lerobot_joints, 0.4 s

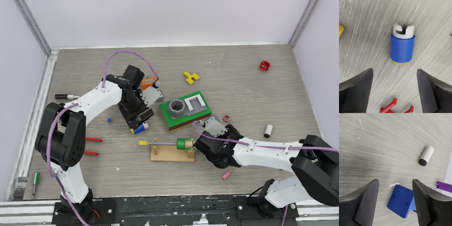R joints 52 79 33 -31 53 14, 219 -233 58, 71 -38 -59, 22 -68 70, 49. L joints -26 104 75 -47 7 37, 324 148 64, 15 -22 -96, -90 -44 -4, 64. Camera -182 16 959, 51 -1 -86, -3 -100 -1
{"right_j1.pos": 52.5, "right_j2.pos": 79.2, "right_j3.pos": 33.0, "right_j4.pos": -31.4, "right_j5.pos": 52.9, "right_j6.pos": 14.2, "right_grip.pos": 56, "left_j1.pos": -26.1, "left_j2.pos": 104.3, "left_j3.pos": 75.4, "left_j4.pos": -47.1, "left_j5.pos": 7.3, "left_j6.pos": 37.5, "left_grip.pos": 72}

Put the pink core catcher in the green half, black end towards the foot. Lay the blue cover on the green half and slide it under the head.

{"right_j1.pos": 52.2, "right_j2.pos": 85.0, "right_j3.pos": 30.2, "right_j4.pos": -6.3, "right_j5.pos": 62.9, "right_j6.pos": 30.8, "right_grip.pos": 56, "left_j1.pos": -26.7, "left_j2.pos": 105.1, "left_j3.pos": 75.3, "left_j4.pos": -48.3, "left_j5.pos": 8.7, "left_j6.pos": 38.2, "left_grip.pos": 72}
